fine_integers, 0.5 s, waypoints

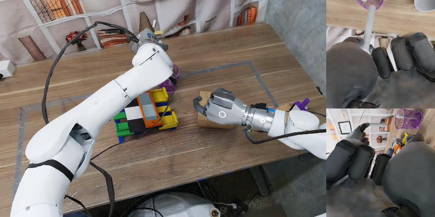R 469 -178 208, 87 -7 -49, -29 -88 -38, 34, tips -36 -147 228, -31 -187 228, -10 -145 131, 11 -149 125, 27 -153 115. L 719 -92 248, 33 -55 -77, 83 55 -4, 13, tips -24 153 231, -25 175 231, -4 146 139, 19 148 135, 33 153 123. Camera 48 86 875, 53 -15 -83, -27 -96 0
46910,-17794,20821,-24761,6730,-14682,3382,-3590,-14740,22814,-3114,-18740,22824,-968,-14469,13122,1065,-14890,12519,2727,-15263,11471,71943,-9223,24819,11686,22221,-4743,1344,-2444,15328,23127,-2521,17467,23137,-384,14593,13933,1855,14790,13513,3270,15270,12277

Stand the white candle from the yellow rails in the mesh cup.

47066,-17736,21083,-24684,6768,-14697,3586,-3588,-14746,22812,-3111,-18733,22822,-968,-14469,13122,1065,-14890,12519,2721,-15283,11456,72537,-10601,22425,10679,22275,-2966,0,-2449,15321,23133,-2517,17458,23133,-385,14594,13932,1860,14784,13521,3270,15270,12276
